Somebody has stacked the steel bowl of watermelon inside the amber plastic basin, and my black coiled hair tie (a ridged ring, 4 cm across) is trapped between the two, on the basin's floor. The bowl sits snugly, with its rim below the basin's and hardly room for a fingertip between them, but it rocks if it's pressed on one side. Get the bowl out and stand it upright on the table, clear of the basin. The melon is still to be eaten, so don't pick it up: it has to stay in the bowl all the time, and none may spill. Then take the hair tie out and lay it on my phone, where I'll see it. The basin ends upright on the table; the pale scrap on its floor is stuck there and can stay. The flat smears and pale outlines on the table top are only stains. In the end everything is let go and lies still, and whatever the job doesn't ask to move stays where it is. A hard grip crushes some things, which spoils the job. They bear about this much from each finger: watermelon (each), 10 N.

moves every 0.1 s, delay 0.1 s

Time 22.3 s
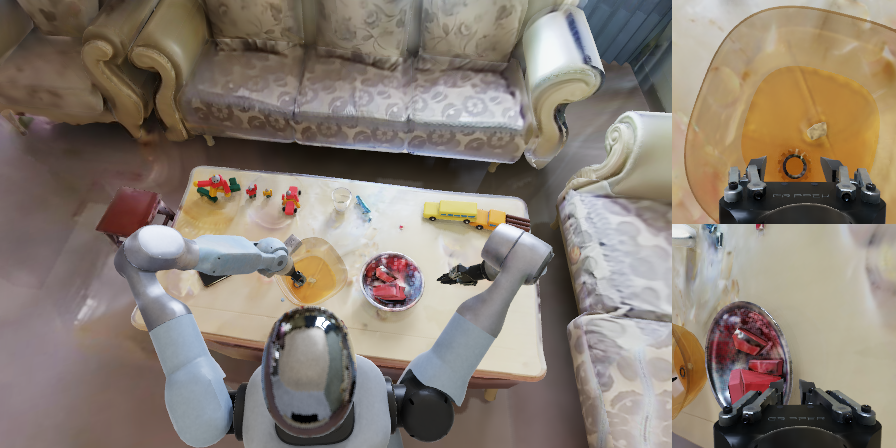C558 R584807380440579512576561478017e588670335 L467825391519596518572499431060e396688344

L498505497
L500505497
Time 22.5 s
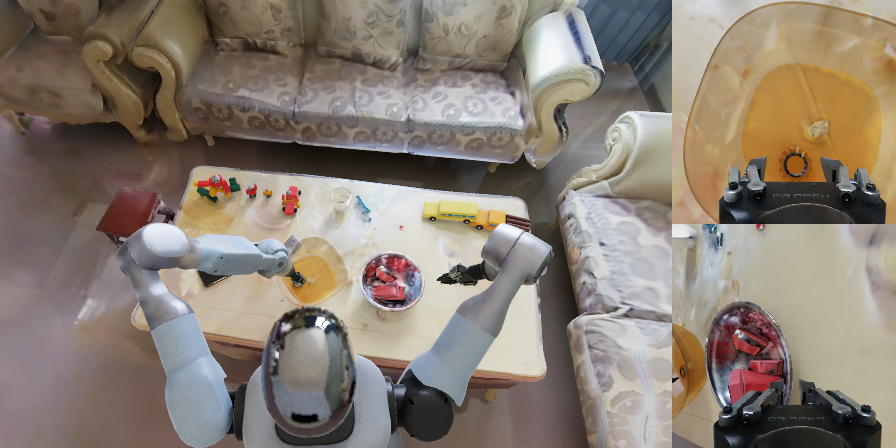C558 R584807380440579512576561478017e588670335 L467826391518597519572500431060e398687344

L500506496e511494504
L500506497e513493505
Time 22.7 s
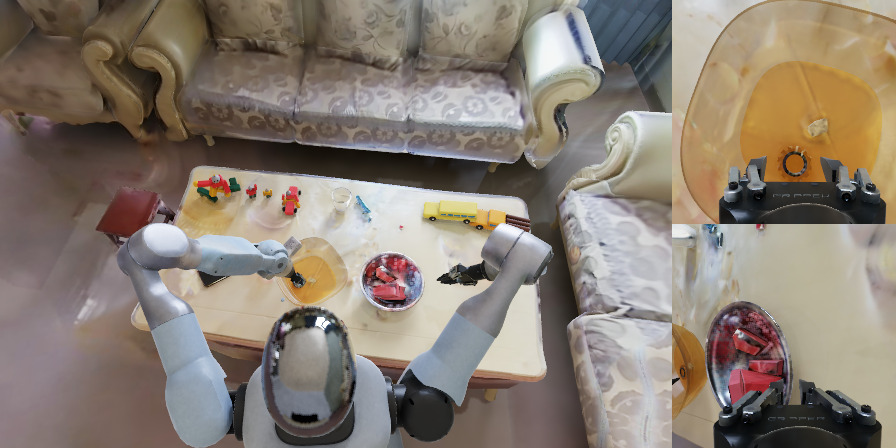C558 R584807380440579512576561478017e588670335 L467827390519596518572499431060e398686345

L499506498
L499506500
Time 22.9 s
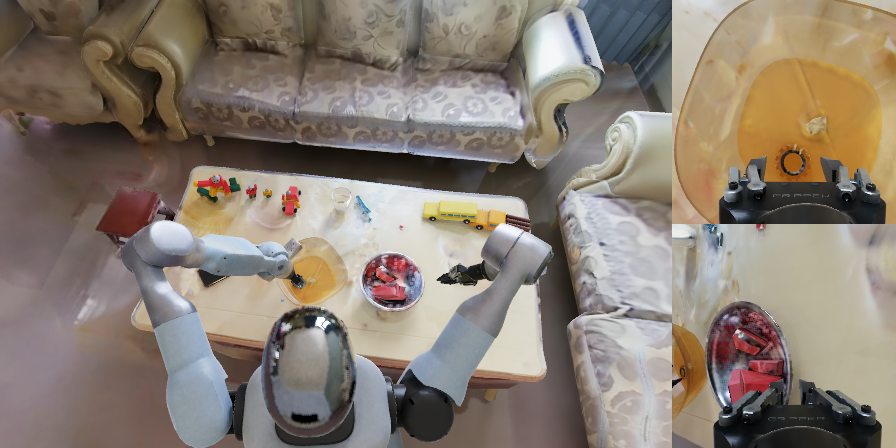C558 R584807380440579512576561478017e588670335 L467828390519597518572499431060e401685346

L500507500
L500506501
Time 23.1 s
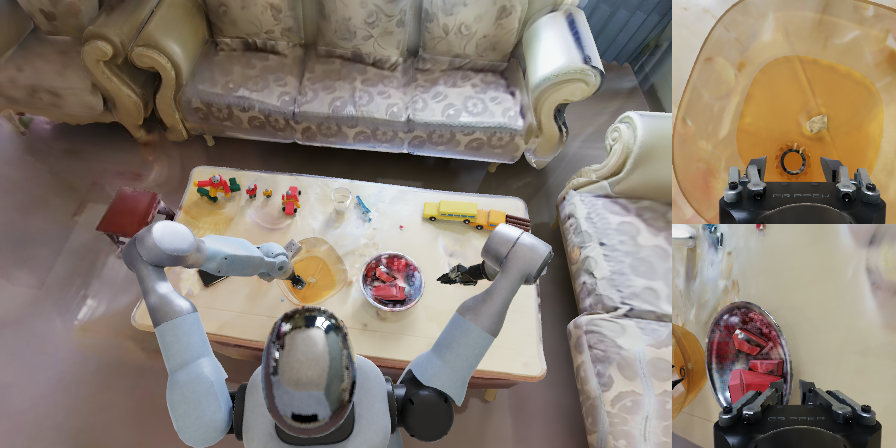C558 R584807380440579512576561478017e588670335 L467829389519597518572499431060e401686346

L501506500e508499504
L501506500e509499504
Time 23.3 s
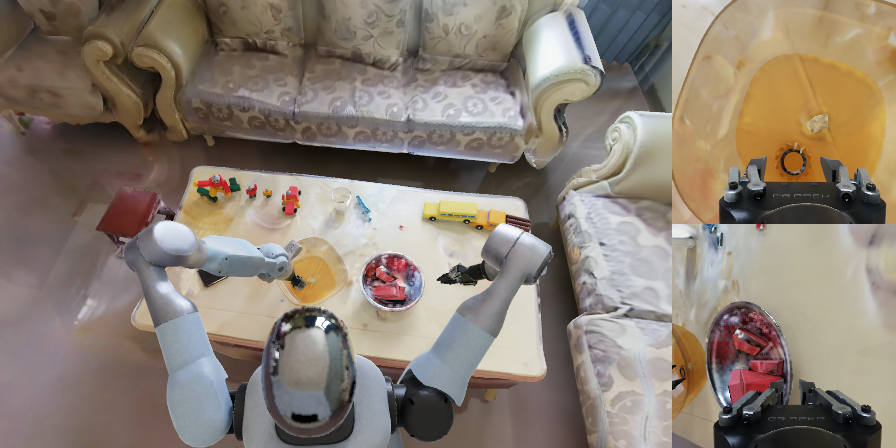C558 R584807380440579512576561478017e588670335 L467831389519597518572499431060e402687346

L499506500
L499506502
